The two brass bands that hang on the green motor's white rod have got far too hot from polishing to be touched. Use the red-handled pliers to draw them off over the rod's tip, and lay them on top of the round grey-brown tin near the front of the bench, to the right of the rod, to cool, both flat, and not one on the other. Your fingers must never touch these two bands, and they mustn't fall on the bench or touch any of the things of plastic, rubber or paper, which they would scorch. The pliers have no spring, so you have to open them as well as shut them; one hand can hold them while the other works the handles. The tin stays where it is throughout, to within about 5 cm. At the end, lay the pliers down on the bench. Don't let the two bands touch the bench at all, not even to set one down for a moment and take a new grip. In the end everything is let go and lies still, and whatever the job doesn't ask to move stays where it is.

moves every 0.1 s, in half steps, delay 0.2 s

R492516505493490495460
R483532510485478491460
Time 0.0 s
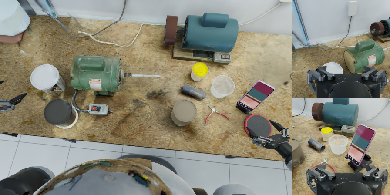C570 R612699293477555580596503526102e577670167 L383662317537555575589502454102e375632175

R479540512481472490460
R481542512481474488460e582454516
R481542514483474488466e582452518
R479542510481472490478
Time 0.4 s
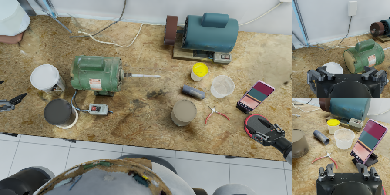C570 R609705296470564570592500540056e586666169 L383662317537555575589502454102e375632175

R481544510481474490491
R481540512483474488500
R479540514483474490500e571456547
R480540516483476490500e570454553
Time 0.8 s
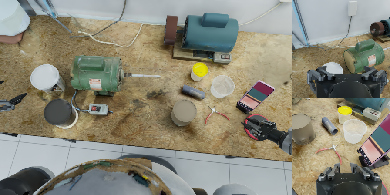C570 R605713298463575555583499556029e601658175 L383662317537555575589502454102e375632175

R480544516487480491500
R478540516491486493500
R483532514494492497500
R487522513496494498500
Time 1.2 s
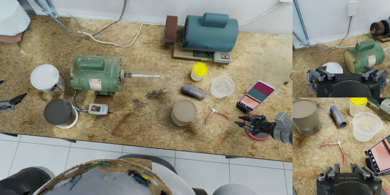C570 R601721301461582542573500568029e612652184 L383662317537555575589502454102e375632175

R491520511
R491518511
R493516509
R495512507
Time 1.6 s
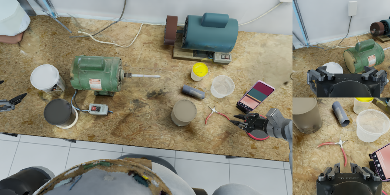C570 R598726304461584538571501571029e615651189 L383662317537555575589502454102e375632175

R494510505e509492507
R494510505e509490507
R496510502
R494510503
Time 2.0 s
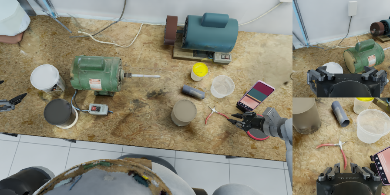C570 R597728305461584539571501571029e616651190 L383662317537555575589502454102e375632175

R496506504
hold
hold
hold
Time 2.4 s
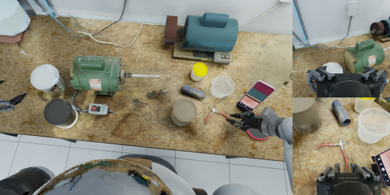C570 R596729305461584538571501571029e617651192 L383662317537555575589502454102e375632175

hold
R500504504498498498500
R500508504
R502506504
R502508502500498500500
R502510504
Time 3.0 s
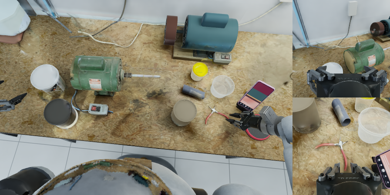C570 R596730306461584537570501571029e617651193 L383662317537555575589502454102e375632175

R502508504
R500508504
R500508504500498500500
R500508502
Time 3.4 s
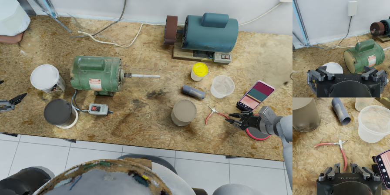C570 R596732307461584537570501572029e617651194 L383662317537555575589502454102e375632175

R502508500
R502510500
R500508500
R500500500
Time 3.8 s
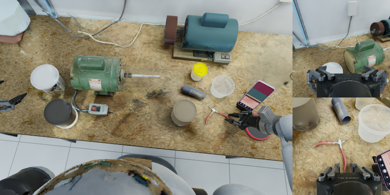C570 R596733307460584536569501572029e617652195 L383662317537555575589502454102e375632175

R500500500
hold
hold
R500502500500500500471
R500504500500500500471
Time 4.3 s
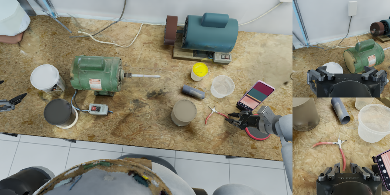C570 R596734307460584537569501572029e617652195 L383662317537555575589502454102e375632175

R500504500500500500481
R500502500500500500492
R500502498500500500492
R500502498500500500492
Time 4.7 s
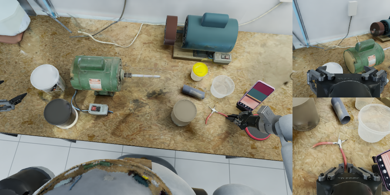C570 R596734308460584537569501572009e617652195 L383662317537555575589502454102e375632175

R500478500
R498454500
R491428507500502500492
R487422509500506500492
R481416510502506500492
R479412510500506500492
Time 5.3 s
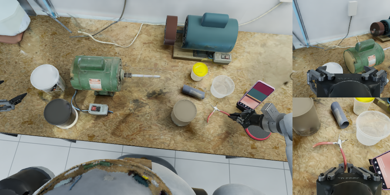C570 R596725308461585536571502571009e618649194 L383662317537555575589502454102e375632175

R477408514500508500492e516470502
R478406516500508498492e535424506
R485444508
R494482499
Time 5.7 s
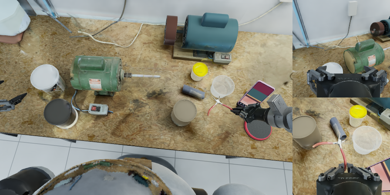C570 R592708310463584539576503565009e620645194 L383662317537555575589502454102e375632175

R496502496
R496498500
R496496500
R496496500
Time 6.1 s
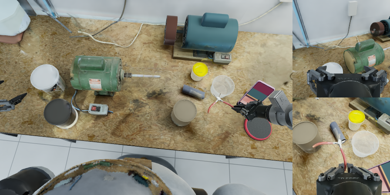C570 R591704311465585539576502565009e623638194 L383662317537555575589502454102e375632175

R496498500
hold
hold
hold
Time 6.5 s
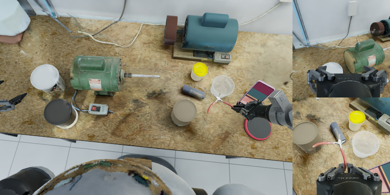C570 R591704311464585538576502565009e623638194 L383662317537555575589502454102e375632175

hold
R498498502e500500498
R495490509504498502492e502494502
R488482515506496501492e507484507
R481472526508496499492e514472517
R473464533508492499492e519460524
R462458538510490501492e521452532
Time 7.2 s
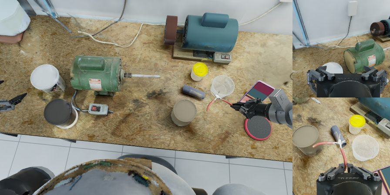C570 R589700314463583541575501566009e625634196 L383662317537555575589502454102e375632175

R454454545512492503492e522444536
R442450544512490503492e522438542
R434448545512490503492e521432550
R422446546511492507492e518428558
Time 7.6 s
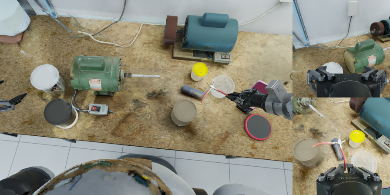C570 R579691323458579545571497571009e629624204 L383662317537555575589502454102e375632175

R414450545509492509492e515424565
R410454542507494507492e509424571
R403460538505496510492e504422576
R399464533503498510492e496420581
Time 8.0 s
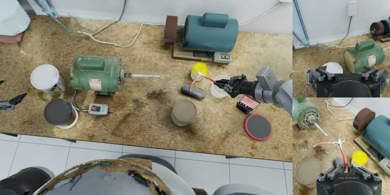C570 R562680332451572549568496573009e632609216 L383662317537555575589502454102e375632175

R400474528499502508492e489422586
R401488518495504509492e481426588
R405496512493508509492e475430589
R412510505488510505492e467436590
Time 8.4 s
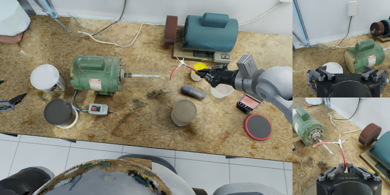C570 R542673339447568551570502571009e630594233 L383662317537555575589502454102e375632175

R419524496484510502492e461442590
R427532490484512500492e455448589
R438540482484514498492e451452586
R447548473481516494492e448460580
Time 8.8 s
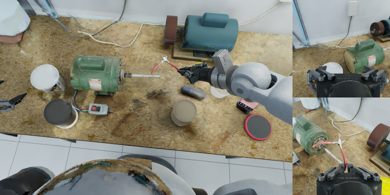C570 R526676340450571549577511563009e623582250 L383662317537555575589502454102e375632175

R460554468481516490492e446466576
R468554461481514490492e447472570
R480554460481514488492e448476562
R488550459482512486492e449482555
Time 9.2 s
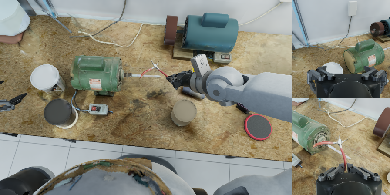C570 R518685335458579545584514552009e614575264 L383662317537555575589502454102e375632175

R494544460487510487492e455486547
R498538462489510487492e460490538
R502532466489508489492e467492532
R499522474491504493492e476494523
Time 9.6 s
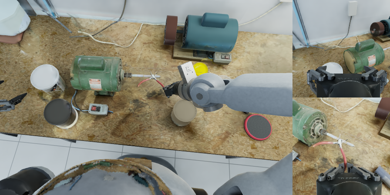C570 R516695327470587539590512542009e605571274 L383662317537555575589502454102e375632175

R503512488495504494492e485498514
R502506496e495500507
hold
hold
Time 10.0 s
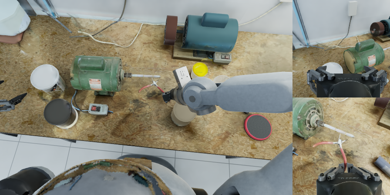C570 R517699323476590535592509538009e600570278 L383662317537555575589502454102e375632175

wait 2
L502500504e496500502
L510502515502506504500e487500513
L523502530505512510500e475500529
L535502545505518514500e464502544
